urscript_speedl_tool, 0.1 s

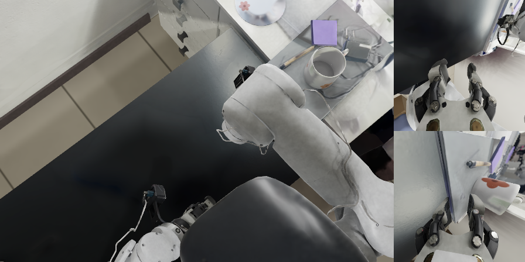R 257 1176 394, 57 65 51, 48 -76 44, 43. L 21 1125 74, 49 72 49, 49 -70 53, 43. Camera 1206, 0 97 23, 100 0 0

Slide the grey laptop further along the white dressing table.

speedl(in_tool([0.016, 0.036, 0.034, 0.00, -0.03, 0.04]), a=5) # right
rq_move(171) # right
speedl(in_tool([0.000, 0.000, 0.000, 0.00, 0.00, 0.00]), a=5) # left
rq_move(161) # left
